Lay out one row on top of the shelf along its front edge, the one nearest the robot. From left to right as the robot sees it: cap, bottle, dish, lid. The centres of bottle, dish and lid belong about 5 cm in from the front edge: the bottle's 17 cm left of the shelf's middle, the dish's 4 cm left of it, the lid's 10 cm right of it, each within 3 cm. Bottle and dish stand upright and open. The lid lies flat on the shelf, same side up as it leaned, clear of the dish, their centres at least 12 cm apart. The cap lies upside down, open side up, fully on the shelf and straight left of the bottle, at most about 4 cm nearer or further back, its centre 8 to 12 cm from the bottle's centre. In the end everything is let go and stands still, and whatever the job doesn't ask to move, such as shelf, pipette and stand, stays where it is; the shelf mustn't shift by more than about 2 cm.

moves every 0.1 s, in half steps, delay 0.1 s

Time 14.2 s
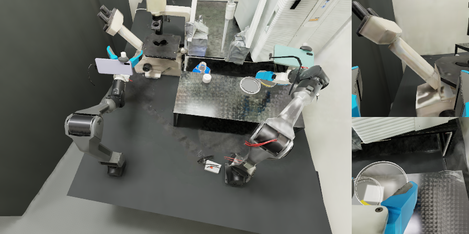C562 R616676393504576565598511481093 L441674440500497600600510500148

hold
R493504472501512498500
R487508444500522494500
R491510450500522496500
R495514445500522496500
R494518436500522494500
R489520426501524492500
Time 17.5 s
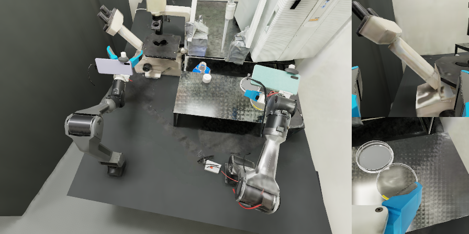C562 R600675368524575561593500464110 L441674440500497600600510500148

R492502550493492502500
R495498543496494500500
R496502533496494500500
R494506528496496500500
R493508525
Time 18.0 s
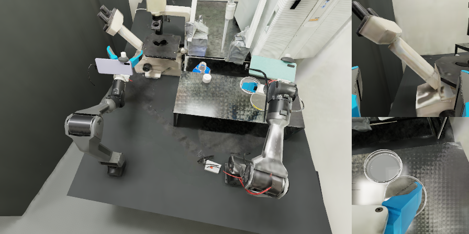C562 R599674376521577561595500468110 L441674440500497600600510500148

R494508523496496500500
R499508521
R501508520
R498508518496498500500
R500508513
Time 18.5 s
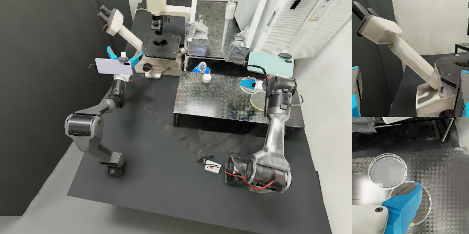C562 R597673379518577561596500471110 L441674440500497600600510500148

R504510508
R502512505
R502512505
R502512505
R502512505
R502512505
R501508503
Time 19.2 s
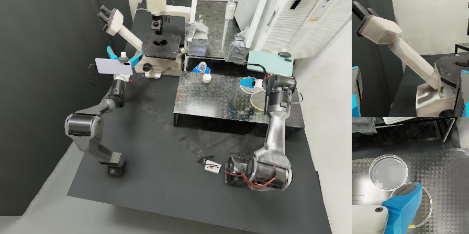C562 R597674380518578560596500471110 L441674440500497600600510500148

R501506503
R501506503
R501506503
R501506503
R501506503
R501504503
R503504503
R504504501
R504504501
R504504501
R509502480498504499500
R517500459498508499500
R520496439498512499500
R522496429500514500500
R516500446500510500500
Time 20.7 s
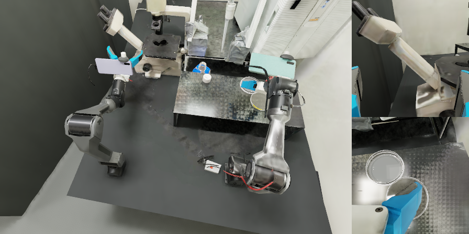C562 R599673373521578559594500466110 L441674440500497600600510500148

R515502454498510499500
R511502457498508499500
R511502459500510500500
R512502462498510499500
R510504467498508499500
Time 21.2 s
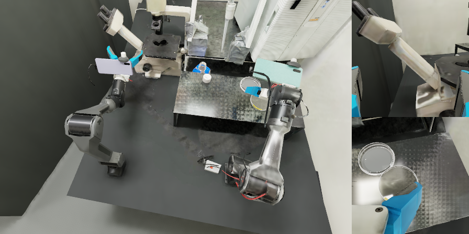C562 R601672365524578558592500461110 L441674440500497600600510500148

R511504470498508499500
R512504473500508500500
R512504474500508500500
R512504474498506499500
R506504479
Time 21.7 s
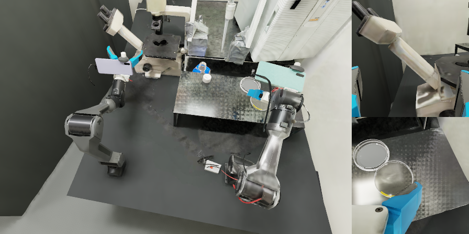C562 R603671361527578557590500457110 L441674440500497600600510500148

R504504484
R501504492
R500504494
R500502496
R500504496
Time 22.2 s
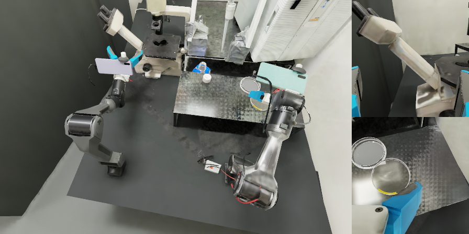C562 R603671360527578556590500456110 L441674440500497600600510500148

R500504496
R500504496
R500504496
R500504496
R500504496
R500504496
R500504496
R500504496
R506522507501504503500
R511542517502508505500
R518558532504510506500
R523564542506512507500
R525560541506510507500
